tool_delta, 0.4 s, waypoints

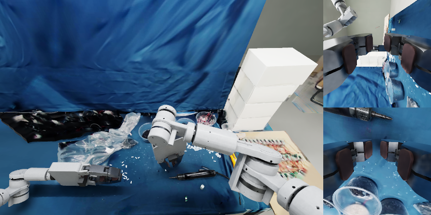R 72 833 392, 10 99 4, -95 10 -29, 28. L -176 715 288, 100 1 0, -1 100 0, 36. Base. Camera 864, 2 70 72, 100 -2 0

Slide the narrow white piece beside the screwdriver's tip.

R501500506501500498501 L500500500500500500499 B500500500
